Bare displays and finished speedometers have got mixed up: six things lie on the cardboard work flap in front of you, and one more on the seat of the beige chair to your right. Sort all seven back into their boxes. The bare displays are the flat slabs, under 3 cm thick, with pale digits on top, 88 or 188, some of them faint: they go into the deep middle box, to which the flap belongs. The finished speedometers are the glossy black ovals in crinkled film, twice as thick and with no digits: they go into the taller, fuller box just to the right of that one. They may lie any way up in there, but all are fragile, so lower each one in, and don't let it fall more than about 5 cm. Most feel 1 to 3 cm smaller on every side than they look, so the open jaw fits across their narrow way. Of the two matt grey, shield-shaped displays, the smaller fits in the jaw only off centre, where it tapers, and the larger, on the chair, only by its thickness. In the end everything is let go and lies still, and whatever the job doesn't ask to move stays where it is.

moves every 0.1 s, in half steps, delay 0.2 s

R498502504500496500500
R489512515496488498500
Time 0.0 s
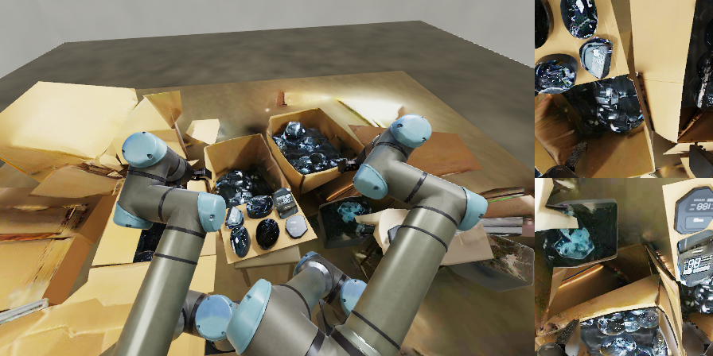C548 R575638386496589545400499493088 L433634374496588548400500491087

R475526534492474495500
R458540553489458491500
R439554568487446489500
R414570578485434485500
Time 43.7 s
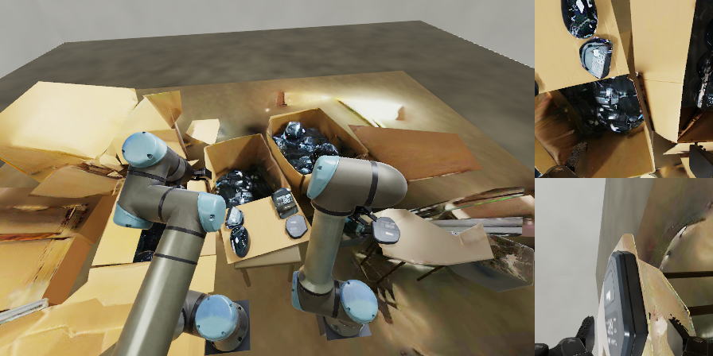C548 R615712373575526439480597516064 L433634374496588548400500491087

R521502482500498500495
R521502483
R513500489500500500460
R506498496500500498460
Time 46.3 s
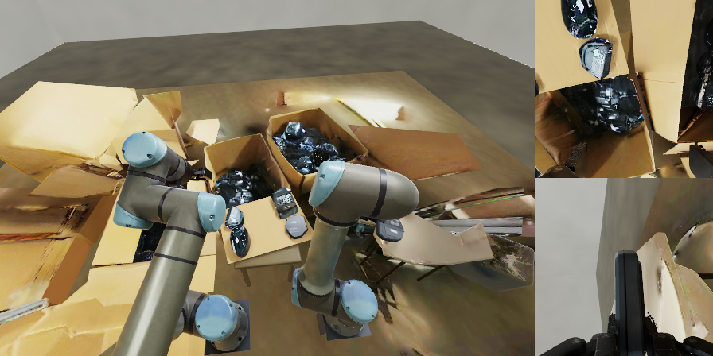C548 R620702369575526439479596516024 L433634374496588548400500491087

R497496512
R483494539504498502490
R460492581510494507490
R431488619513492513490
R401484653517488519490
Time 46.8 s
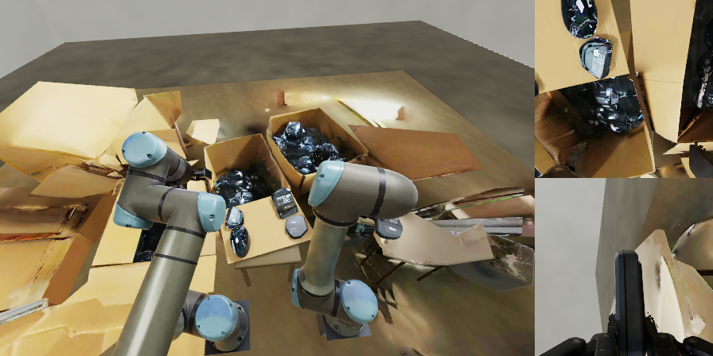C548 R618701373575528440478596518024 L433634374496588548400500491087

R367478673518486523490
R332474680520482528490
R299470678520478532490
R269466666519474536490
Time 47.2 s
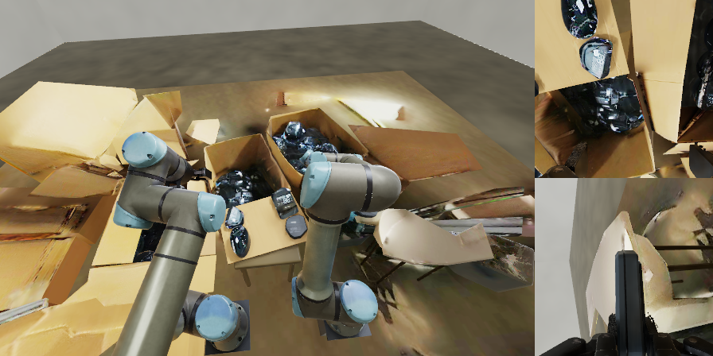C548 R599698400575543449466590526024 L433634374496588548400500491087

R249462646517472537490
R241458618515472539490
R245458588513472537490
R263460561510474535490
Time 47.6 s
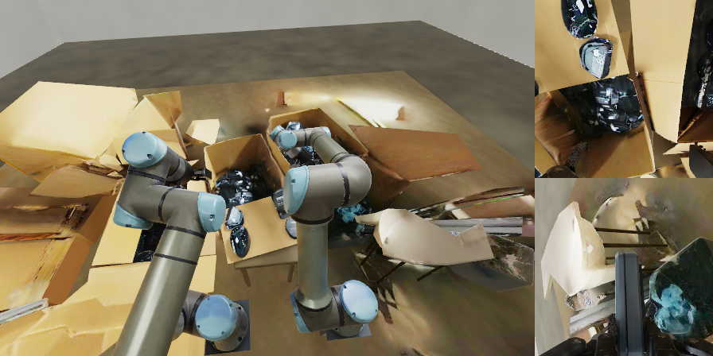C548 R558691429569564467443577529024 L433634374496588548400500491087

R295466537508476529490
R340474520504480522490
R399484507503488514490
R456494503500494506490
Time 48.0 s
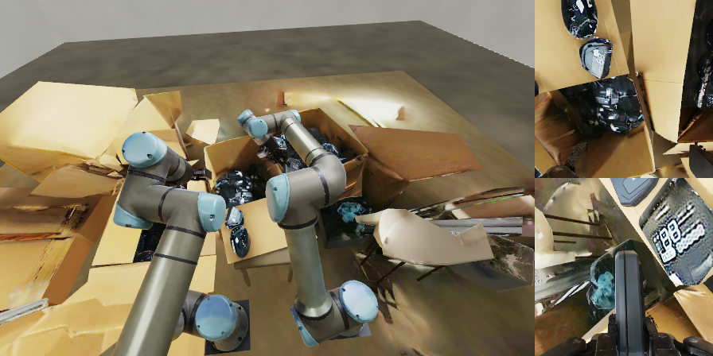C548 R517684440558579482424561523024 L433634374496588548400500491087

R490500499
hold
hold
hold
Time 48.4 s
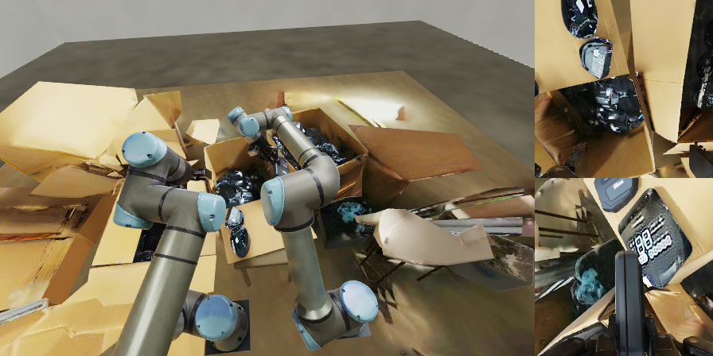C548 R508682441555582485420557520024 L433634374496588548400500491087

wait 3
R491522509
R470578532
R442660560
R416742574
R405802569
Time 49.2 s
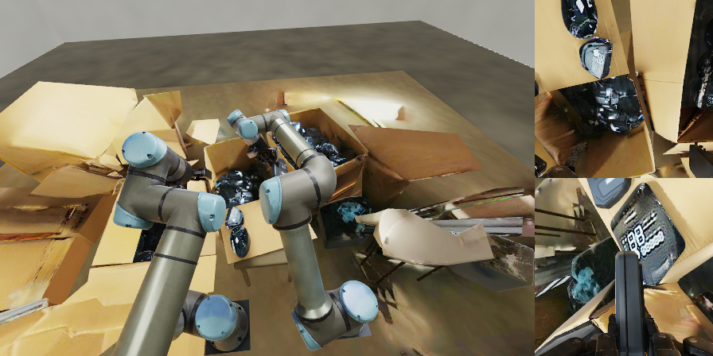C548 R505691444556582485421558520024 L433634374496588548400500491087

R435710539
R440724522
R443744508
R450720504
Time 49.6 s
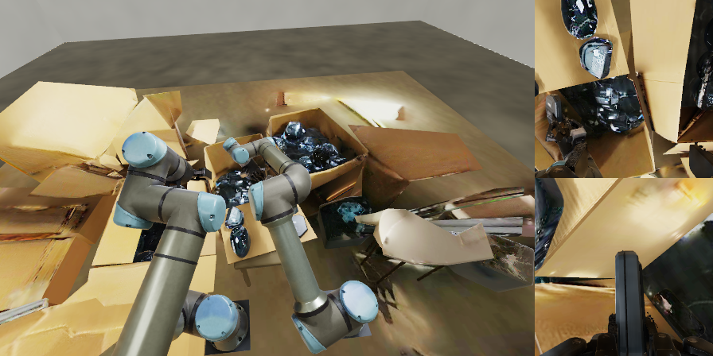C548 R491734455556582485421558520024 L433634374496588548400500491087

R463694489
R471666484
R471670480
R489578487
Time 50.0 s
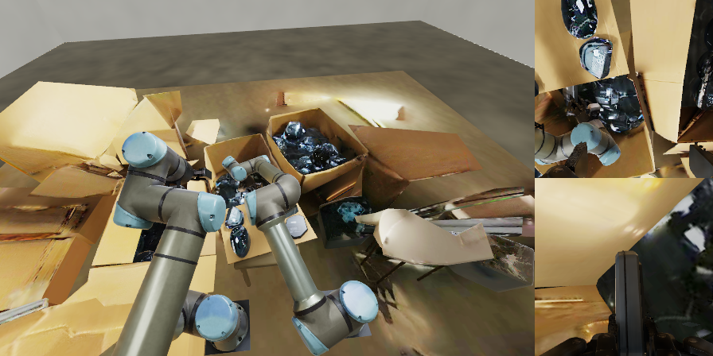C548 R483772455556582485421558520024 L433634374496588548400500491087

R498520496
hold
hold
hold
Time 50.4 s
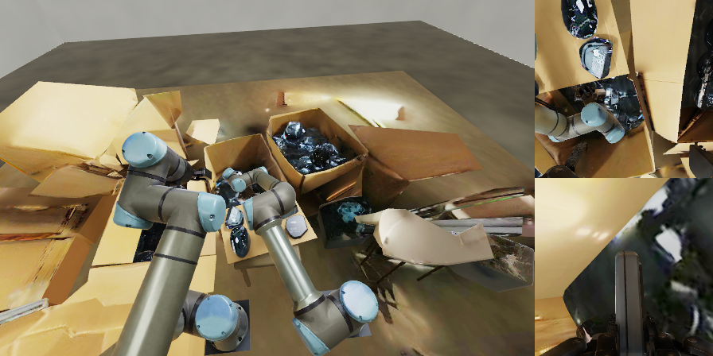C548 R480787453556582485421558520024 L433634374496588548400500491087

hold
R500502500500502500521
R500506500502502500521
R498514502502500500531
R498522500500500500525
R496524502500500500520
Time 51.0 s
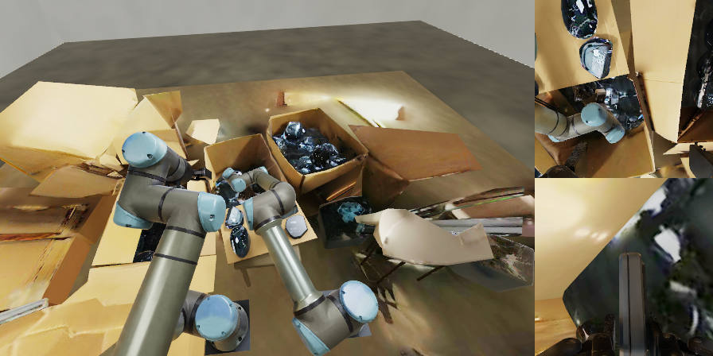C548 R480788453555582485421557521036 L433634374496588548400500491087

R494526502500500500508
R490526501500500500511
R488526501500500500505
R490518499
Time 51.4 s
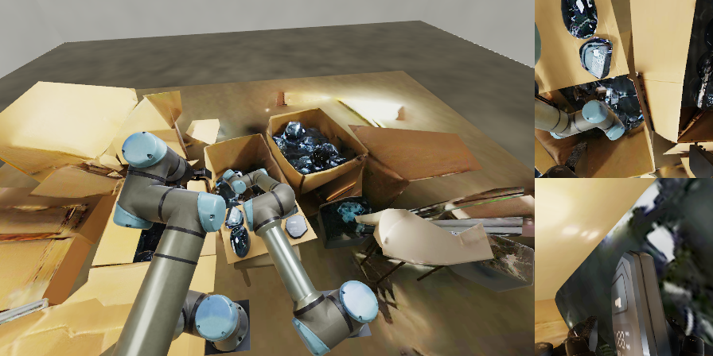C548 R480792453555582485421557521062 L433634374496588548400500491087

R492518501500500500505
R490516503
R492516501
R490510499498498500510
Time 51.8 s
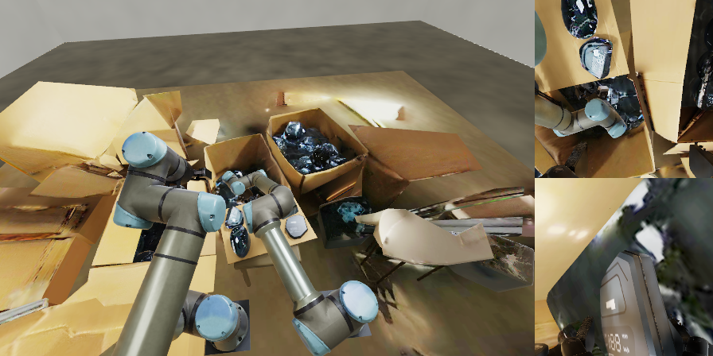C548 R478795454555582485421557521068 L433634374496588548400500491087

R488506501498498500510
R488504501500500500510
R488498501500500500508
R488494501500500500508
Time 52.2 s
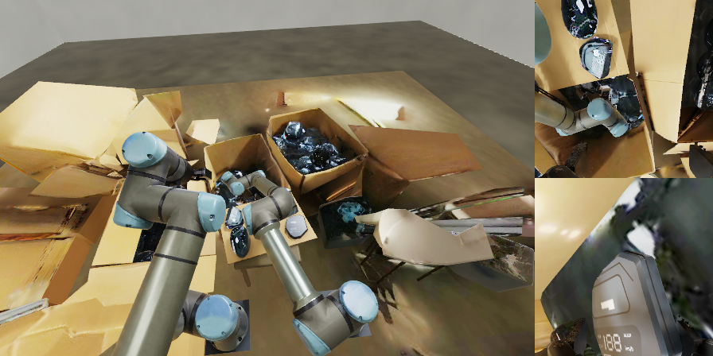C548 R476796454555582485421557520079 L433634374496588548400500491087

R486482503500500500507
R488476501
R492476499
R494480504
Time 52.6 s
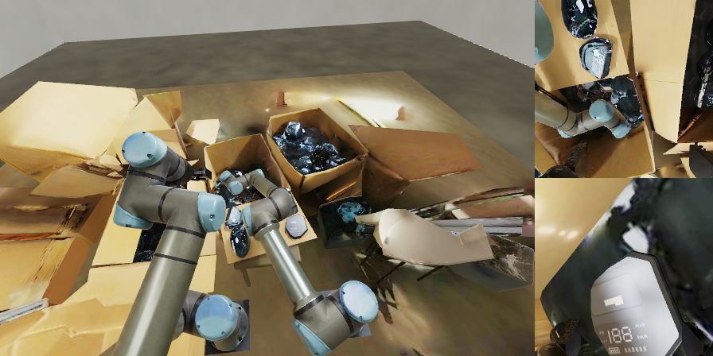C548 R474795454555582485421557521087 L433634374496588548400500491087

R496492504
R498496502
R498496502
hold
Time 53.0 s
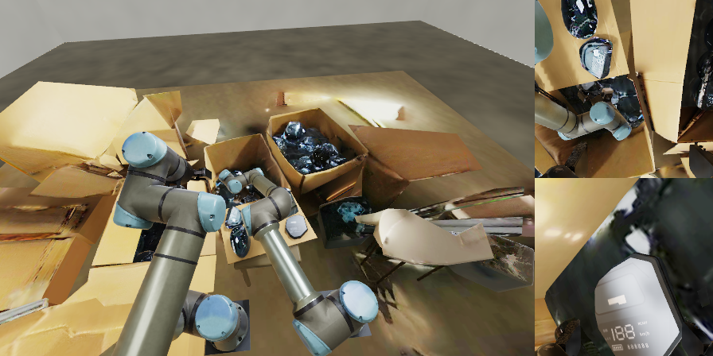C548 R473792455555582485421557521087 L433634374496588548400500491087

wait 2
R500494502498498502500
R504476504498496506500
R511450509495494510500
R521420514495492516500
R527400514492490522500
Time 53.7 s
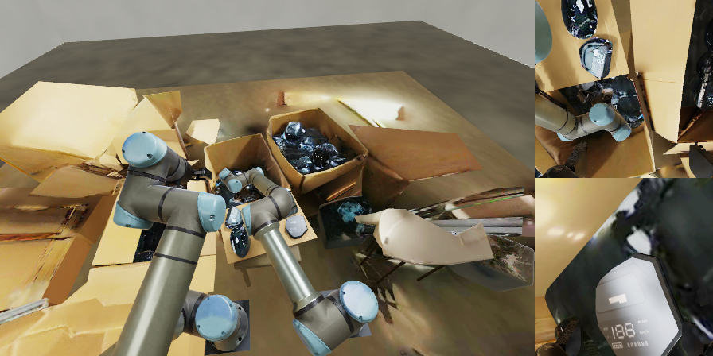C548 R473790455554583485419556519087 L433634374496588548400500491087

R533382508492486527500
R542368501494482530500
R549358490496478532500
R554354476498476534500
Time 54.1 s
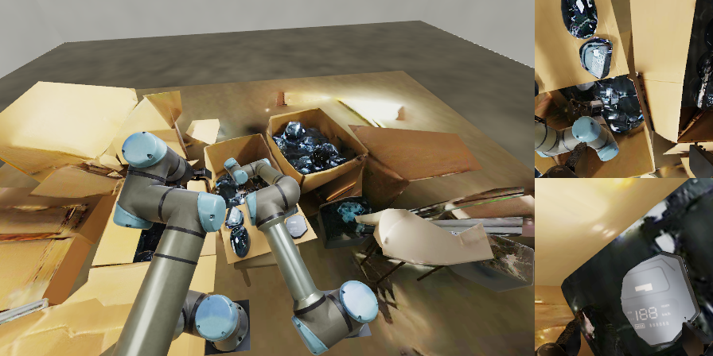C548 R478773456543589485411545510087 L433634374496588548400500491087

R557358464500476534500
R558364450504474532500
R557376440506474531500
R555388432508472529500
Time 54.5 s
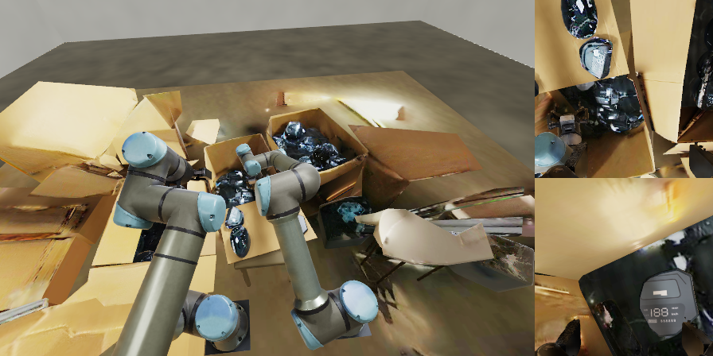C548 R488748451526596488403526496087 L433634374496588548400500491087

R549404431508474525500
R543420433509476521500
R534438442507480517500
R525456454507486513500
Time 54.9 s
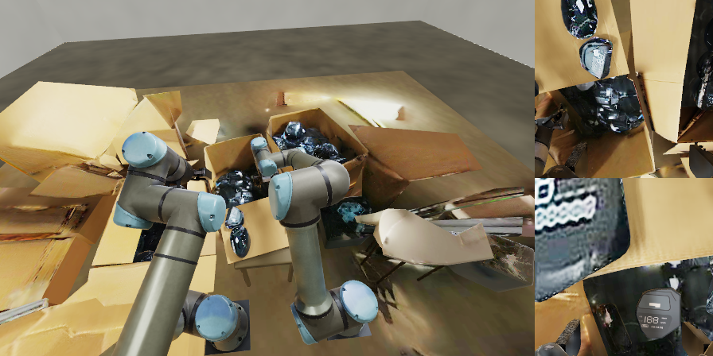C548 R497728439510599496402509480087 L433634374496588548400500491087

R516474471505492508500
R507488486
R502496498
hold
